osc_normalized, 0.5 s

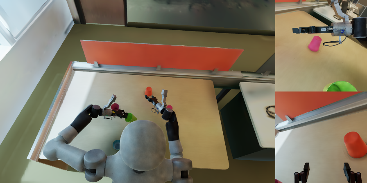R 605 -72 180, 79 49 -36, 27 -81 -51, 69. L 419 113 193, 20 -87 -45, -83 -39 40, 2. Camera -100 22 1344, 54 1 -84, 6 -100 3

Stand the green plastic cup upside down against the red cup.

[-0.313, 0.015, 0.213, 0.401, 0.056, 0.102, -1.00, 0.097, -0.103, 0.163, -0.394, -0.007, 0.119, 1.00]
